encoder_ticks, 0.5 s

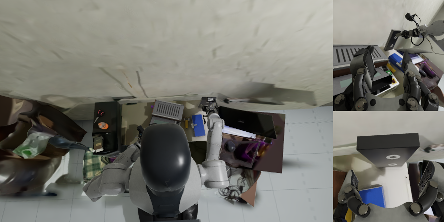R joints -86 -78 104 -109 -76 -5 52, 489 -362 116, 81 -4 -58, -6 -100 0, 119. L joints 101 -51 -53 -112 54 -11 26, 306 43 189, 68 -72 13, -71 -60 37, 49. Camera 70 -22 1280, 31 0 -95, -5 -100 -2
1068,1161,3226,805,1185,1989,2639,119,3201,1471,1450,770,2668,1919,2338,49

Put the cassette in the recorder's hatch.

1125,1167,3201,916,1169,1986,2584,120,3201,1471,1450,770,2668,1919,2338,50
